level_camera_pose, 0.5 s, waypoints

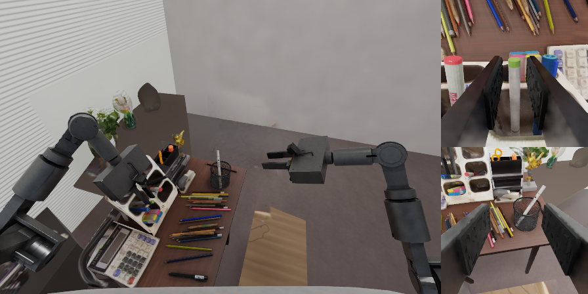R 161 487 497, -80 45 40, 45 0 89, 45. L -247 610 434, 40 91 -13, -31 0 -95, 19. Base. Camera 746, 0 65 76, 100 0 0
R540622374420545540545500589045 L438653359540591487469500405019 B500500500

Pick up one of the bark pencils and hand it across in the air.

L444647357541590487469500405019 B500500501
